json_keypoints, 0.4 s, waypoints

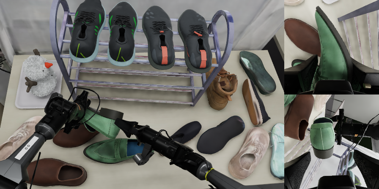R 264 -18 252, 55 80 -23, -18 38 91, 99. L 344 150 173, 32 -7 -95, 84 -43 32, 62. Camera -3 6 1046, 43 -10 -90, -5 -99 9
{"right": {"points": [198.6, -114.3, 279.9, 275.1, -40.6, 198.4, 253.6, 5.0, 306.2]}, "left": {"points": [306.0, 158.1, 286.5, 378.7, 132.2, 186.0, 309.5, 167.6, 160.2]}}

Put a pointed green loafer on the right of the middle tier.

{"right": {"points": [207.1, -110.1, 273.9, 288.5, -45.6, 189.1, 250.6, 16.3, 284.4]}, "left": {"points": [305.8, 158.0, 286.7, 361.4, 140.7, 179.8, 326.6, 158.6, 166.8]}}
